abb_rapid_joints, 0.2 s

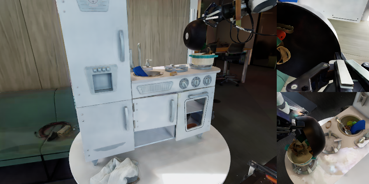R joints -39 8 0 -90 79 93 -17, 641 -185 273, 63 75 -21, 4 24 97, 4. Camera -15 543 176, 84 -43 -32, -47 -88 -4
MoveAbsJ [-39.1,8.4,0.2,-90.3,78.5,93.4,-16.9], vmax, fine, tool0;
g_MoveTo 4.1;

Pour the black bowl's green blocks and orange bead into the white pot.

MoveAbsJ [-42.5,11.1,-0.8,-94.2,89.6,88.1,-19.3], vmax, fine, tool0;
g_MoveTo 0.4;
